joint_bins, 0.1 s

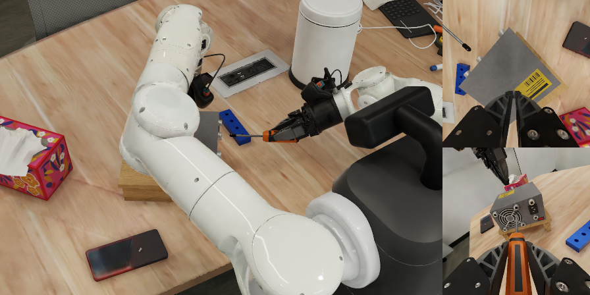R joints -75 -32 61 -97 57 25 40, 444 -133 144, 37 83 -41, 77 -52 -36, 24. L joints -11 -79 20 -54 -8 -39 -76, 552 47 202, 8 1 -100, -16 99 0, 4. Camera -272 488 1072, 58 -38 -72, -55 -84 1

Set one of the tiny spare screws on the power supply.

128 128 128 128 128 128 128 0 132 122 129 134 131 128 132 0
